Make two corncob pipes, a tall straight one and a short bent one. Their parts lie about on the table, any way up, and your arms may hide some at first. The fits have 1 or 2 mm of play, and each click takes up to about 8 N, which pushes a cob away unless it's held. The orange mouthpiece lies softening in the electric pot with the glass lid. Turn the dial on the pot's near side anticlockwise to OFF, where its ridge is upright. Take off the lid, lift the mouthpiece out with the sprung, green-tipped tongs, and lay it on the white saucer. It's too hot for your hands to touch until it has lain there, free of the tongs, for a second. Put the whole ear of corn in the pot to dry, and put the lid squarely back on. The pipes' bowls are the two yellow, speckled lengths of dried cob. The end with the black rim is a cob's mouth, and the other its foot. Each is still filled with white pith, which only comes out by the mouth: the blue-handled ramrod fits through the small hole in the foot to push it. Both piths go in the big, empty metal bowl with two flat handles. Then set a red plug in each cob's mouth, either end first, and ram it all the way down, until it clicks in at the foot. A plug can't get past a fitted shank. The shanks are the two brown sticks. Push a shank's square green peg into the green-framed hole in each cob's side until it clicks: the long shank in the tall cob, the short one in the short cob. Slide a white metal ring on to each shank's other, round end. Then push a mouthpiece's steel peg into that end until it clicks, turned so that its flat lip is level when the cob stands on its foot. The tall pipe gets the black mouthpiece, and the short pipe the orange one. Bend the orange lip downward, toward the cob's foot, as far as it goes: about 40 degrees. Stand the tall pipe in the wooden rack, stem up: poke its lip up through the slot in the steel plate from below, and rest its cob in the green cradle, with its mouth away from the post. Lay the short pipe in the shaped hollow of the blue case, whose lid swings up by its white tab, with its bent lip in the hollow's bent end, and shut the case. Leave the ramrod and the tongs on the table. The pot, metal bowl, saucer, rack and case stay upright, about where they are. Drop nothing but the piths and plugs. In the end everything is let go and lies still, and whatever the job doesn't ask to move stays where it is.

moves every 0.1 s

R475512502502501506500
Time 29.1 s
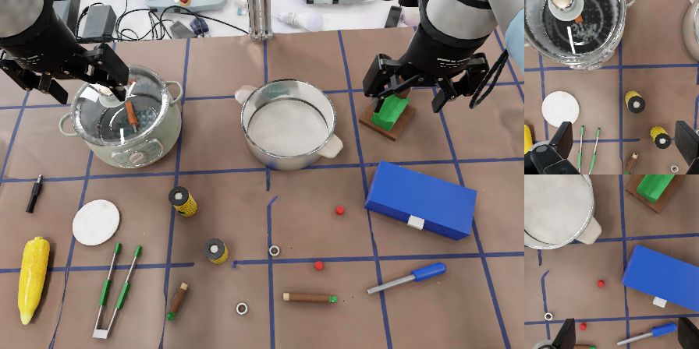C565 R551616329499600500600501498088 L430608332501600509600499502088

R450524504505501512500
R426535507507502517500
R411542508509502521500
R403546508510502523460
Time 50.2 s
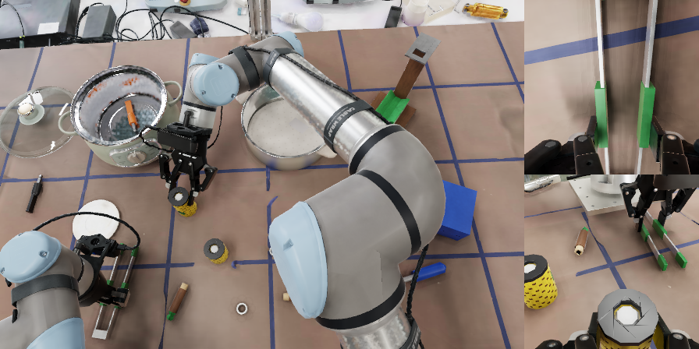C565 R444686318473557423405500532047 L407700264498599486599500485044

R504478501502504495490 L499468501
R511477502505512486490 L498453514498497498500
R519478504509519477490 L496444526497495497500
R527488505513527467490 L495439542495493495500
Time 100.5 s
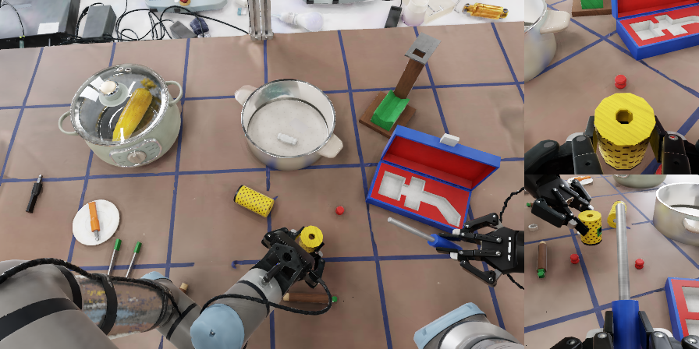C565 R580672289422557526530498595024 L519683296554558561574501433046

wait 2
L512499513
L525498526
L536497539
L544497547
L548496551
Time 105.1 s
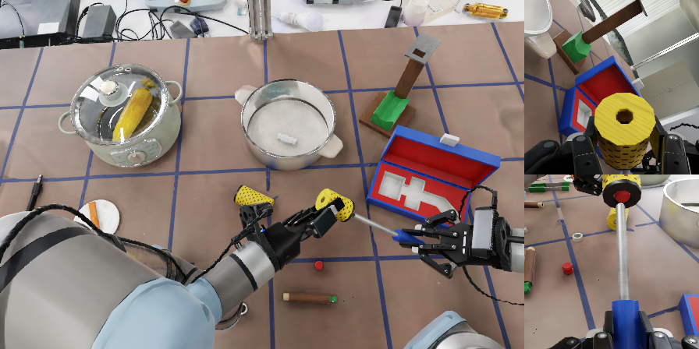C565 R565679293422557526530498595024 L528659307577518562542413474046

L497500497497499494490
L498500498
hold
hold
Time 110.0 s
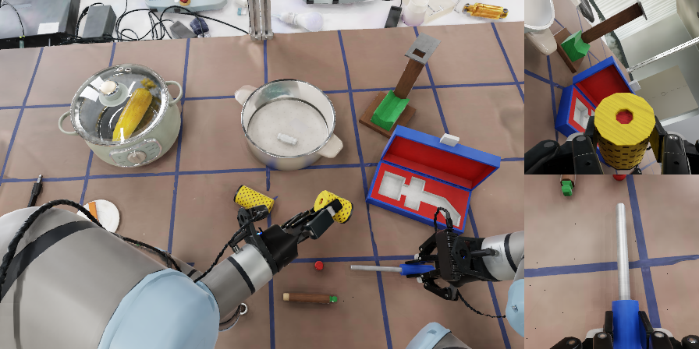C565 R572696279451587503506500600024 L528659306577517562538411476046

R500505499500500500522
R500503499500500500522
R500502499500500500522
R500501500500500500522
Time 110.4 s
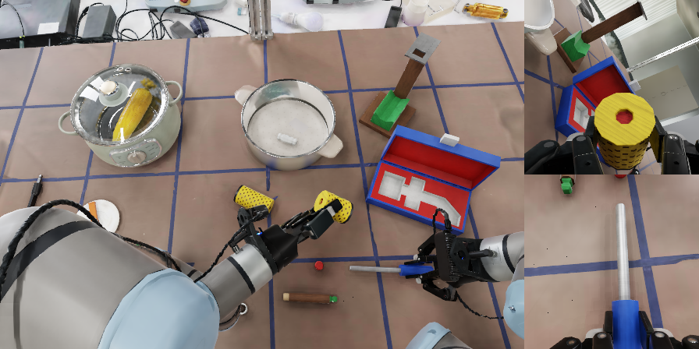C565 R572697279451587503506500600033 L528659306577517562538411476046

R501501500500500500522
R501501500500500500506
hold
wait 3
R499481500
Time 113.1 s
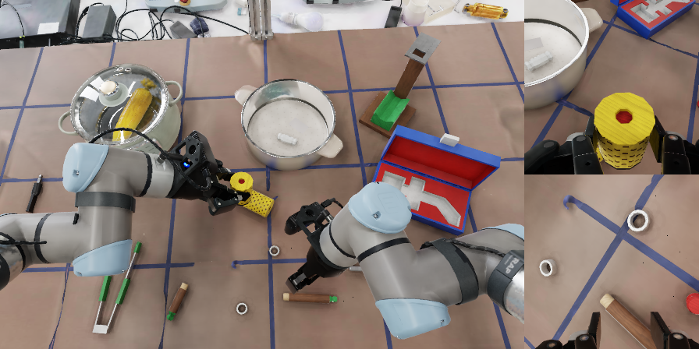C565 R510686272470593479577536552047 L481666318569571516535486407046

R439500494490523488500 L444500514515534494490
R453500495493518491500 L453500512513528493490
R439500494492523488500 L447501514517529488490
R427500493491528486500 L442502516520530483490
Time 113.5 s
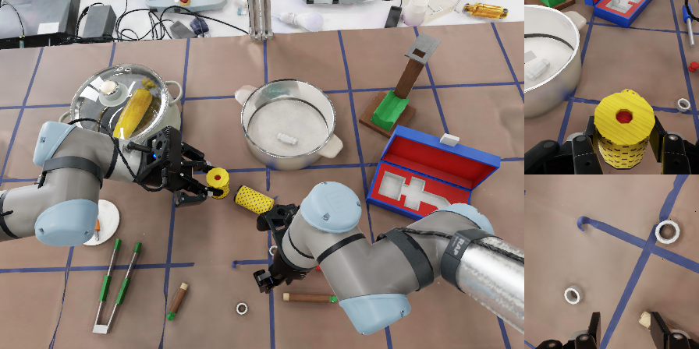C565 R497686271475594477588532535047 L469666321576565505509496400046

R413500492490533483500 L447501515520526482490
R403501490490537482500 L453500513518522483490
R397501489491540481500 L467499510513515487490
R394501488492541480500 L479499506508509492490
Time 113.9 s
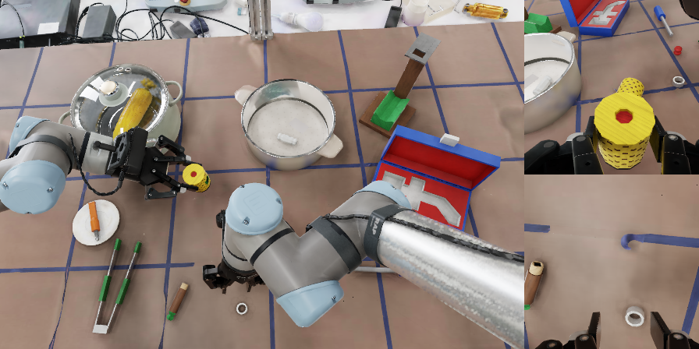C565 R475686269482595476598519505047 L458667324584554498490511401046

R400501488494540481500 L489499504505505495490
R407501489495537483500 L495499502502502498490
R425501491497530486500 L497499502
R442501493498523489500 L499499501
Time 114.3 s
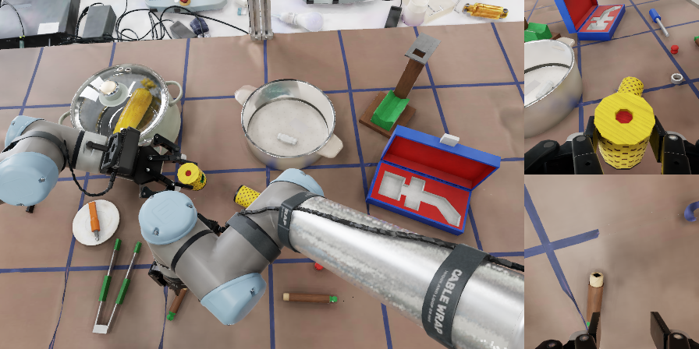C565 R452686266489596476596505473047 L456666325585552497487514402046

R462501496498515493500
R478501498499509496500
R489501499499505498500
R495501500
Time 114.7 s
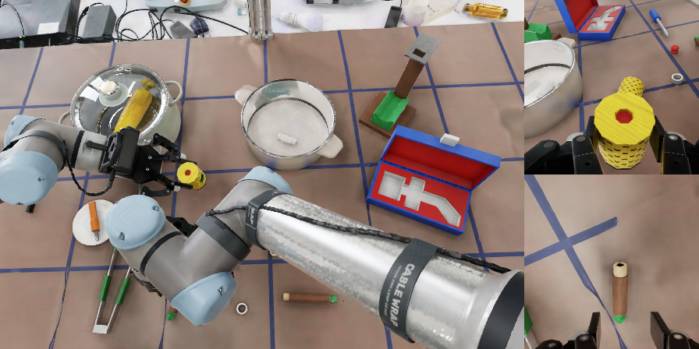C565 R445686265491597476593500464047 L455666325585552497487514402046

R498501501
hold
hold
hold
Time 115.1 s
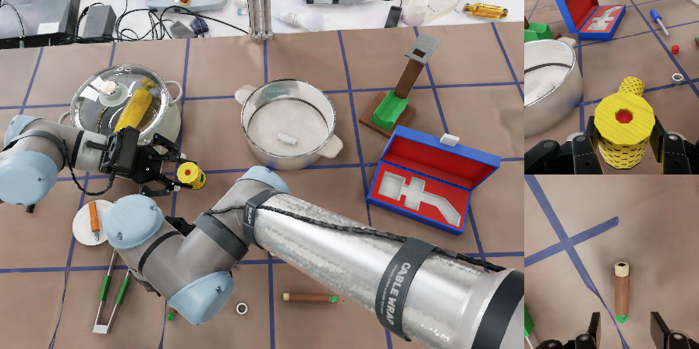C565 R444686265491597476593500463047 L455666325585552497488514402046

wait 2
R501514501
R501528501
R501537501
R501541500
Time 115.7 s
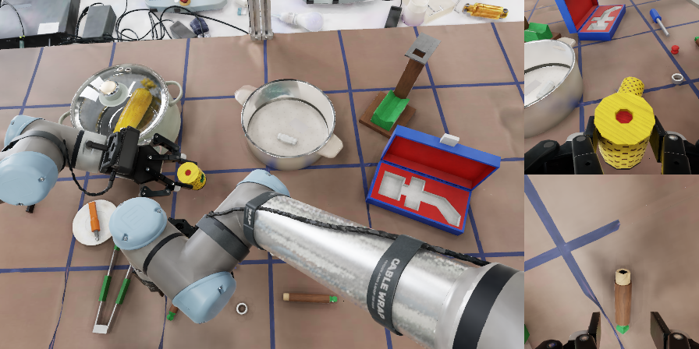C565 R444692266491597476593500463047 L456666325585552497488514402046

R501535500
R500528500
R500518499500500500460
R500511499500500500460
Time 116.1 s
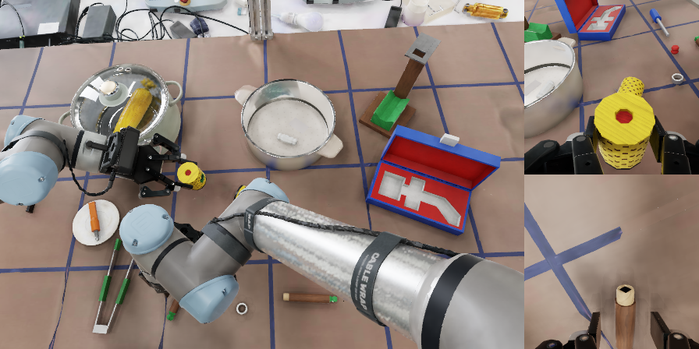C565 R445699266491597476593500463047 L456666325585552497488514402046

R500506499500500500460
R500503499
R500502500500500500463
R500501500500500500477
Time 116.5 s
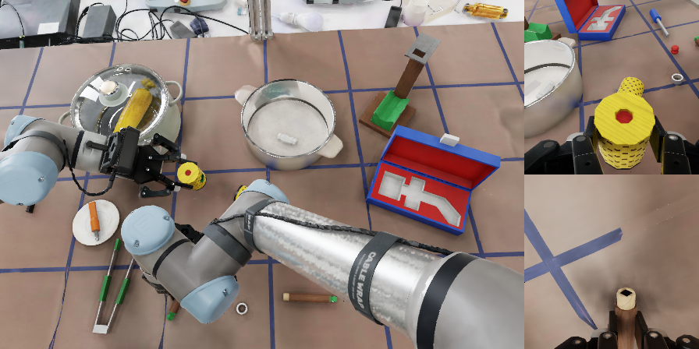C565 R445700266491597476593500463018 L456666325585552497488514402046

R500501500500500500483
R500501500500500500483
R501485500500500500483
R501469500
R506455511497507498490
R510442523495513496490
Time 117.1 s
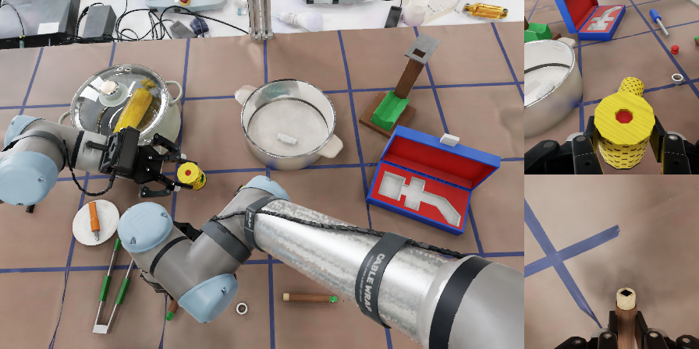C565 R445695266491596475592499462018 L456666325585552497488514402046

R519439543490526493490
R527438559486535490490
R536442572482544488490
R543446579480550486490
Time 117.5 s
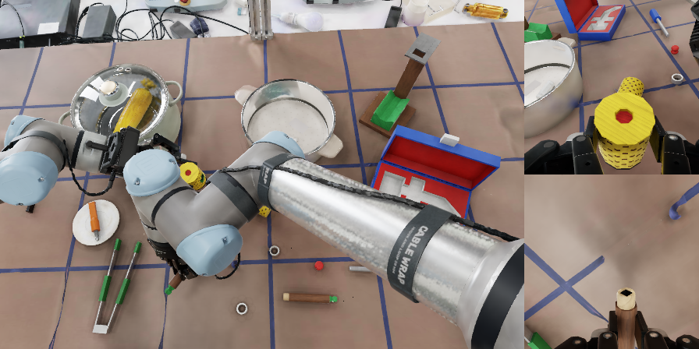C565 R451681279491594467579487440018 L456666325585552497488514402046

R550452583478553485490
R555456585476555484490
R560464585475556483490
R564470584473557483490
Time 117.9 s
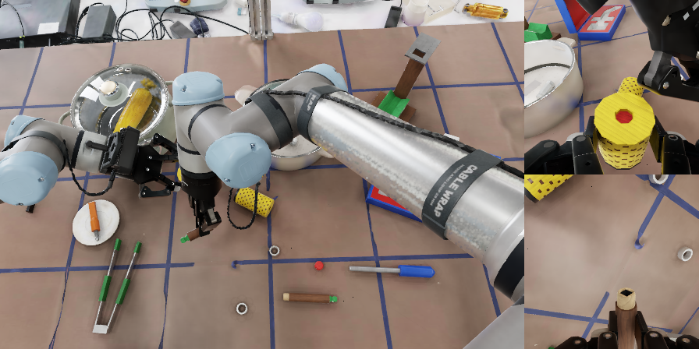C565 R463671299485588455542465417018 L456666325585552497488514402046

R564479580473556483490
R563487577473555484490
R540493560479542487490
R518497544485530491490
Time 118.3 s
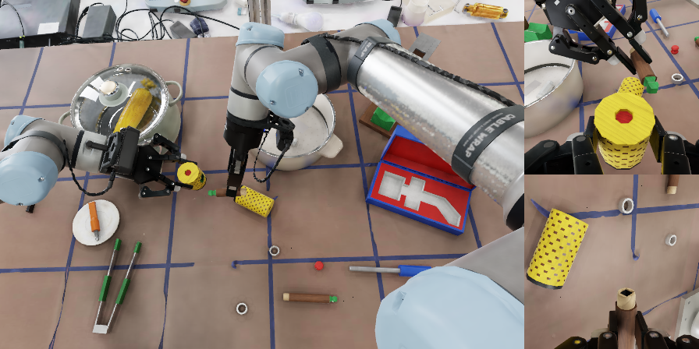C565 R476667316475581447503445416018 L456666325585552497488514402046

R500498528491518494490
R490499517495510497490
R490499509497505498490
R493499505498503499490
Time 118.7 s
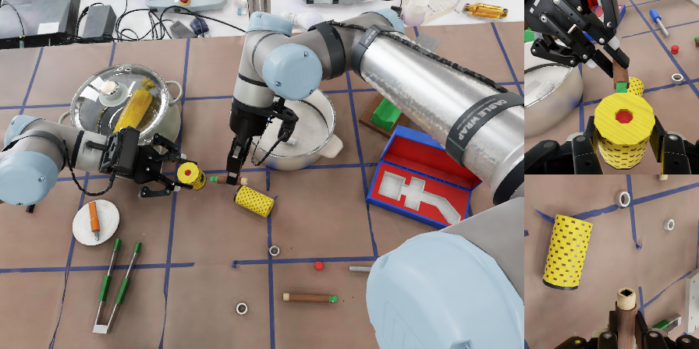C565 R476667323471578445487439421018 L456666325585552497488514402046

R495499502
R497499500
R498498500
R499498499
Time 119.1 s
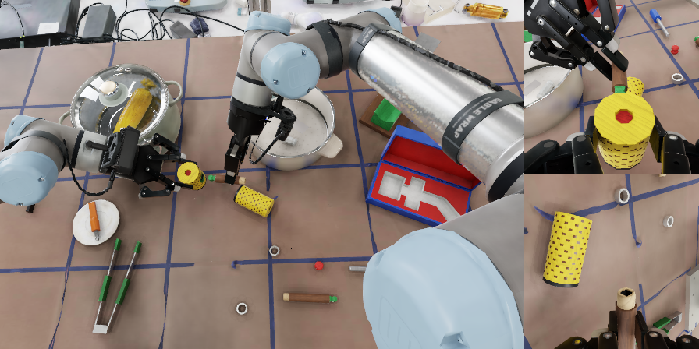C565 R475667323470578444486439422018 L456666325585552497488514402046

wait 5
R498500501
R495500501
R494500502
R493501502
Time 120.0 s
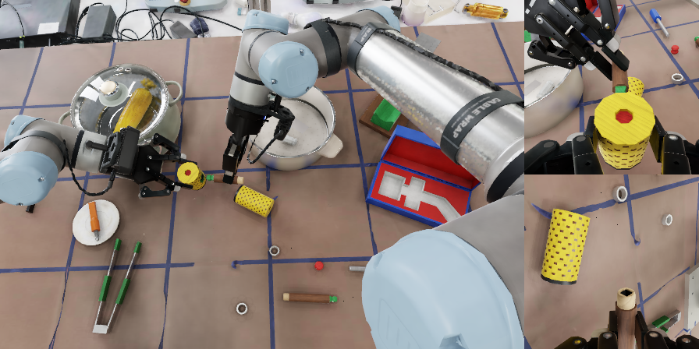C565 R474667323470578444486439422018 L456666325585552497488514402046

R494502501
R494502501
R495502501
R495502501
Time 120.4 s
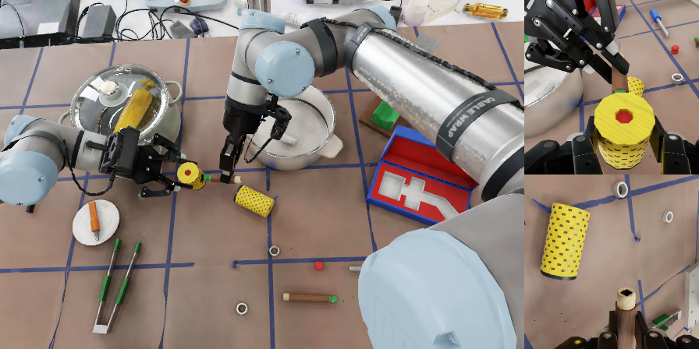C565 R473667323470578444486439422018 L456666325585552497488514402046

R495502501
R496502500
R495502500
R495502500
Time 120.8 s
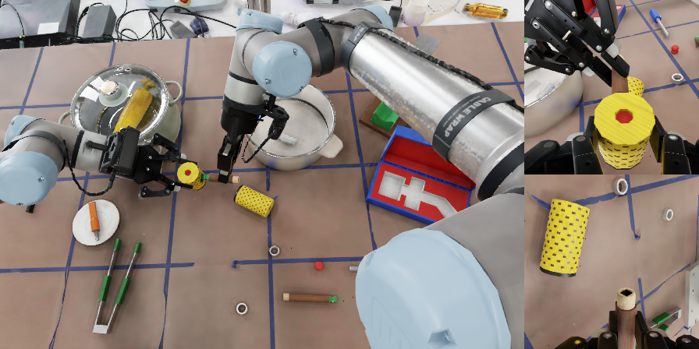C565 R472667323470578444486439422018 L455666325585552497488514402046

R493502501
R491502501
R489502501501500501490
R488502501
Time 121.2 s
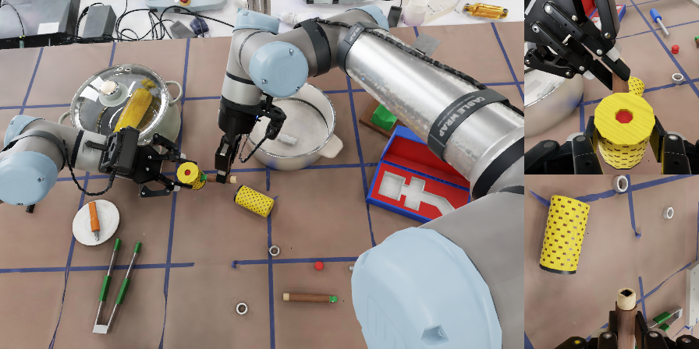C565 R470667324471578444486439422018 L455666325585552497488514402046

R488501501
R488501501501501501490
R490501501
R492501501
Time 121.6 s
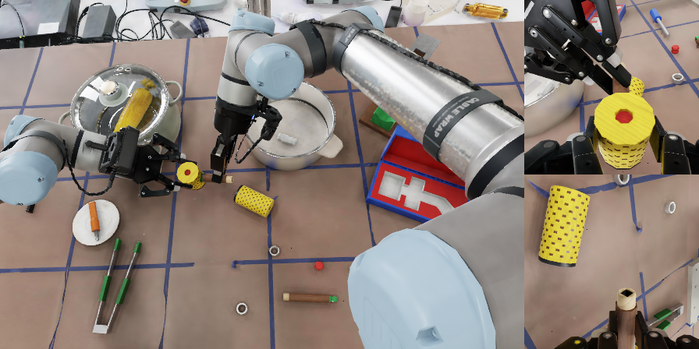C565 R468667324470578445486440422018 L455666325585552497488514402046

R494501501
R496501500
R496501500
R497501500
R497500500
R497500500
R497500500
R497500500
R498501500
R498501500
R498501500
R498501500
R498501500
R498501500
R498501500
R497501500
R496501500
R496501500
